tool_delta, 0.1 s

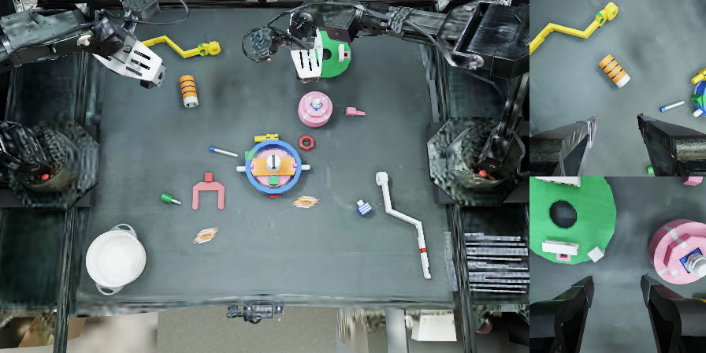R 92 917 478, 0 100 -3, 9 -3 -100, 48. L -228 805 402, 26 96 15, 85 -15 -50, 40. Camera 990, 0 97 24, 100 0 0

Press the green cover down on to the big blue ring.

R513466500502499508501 L501498503501500501501
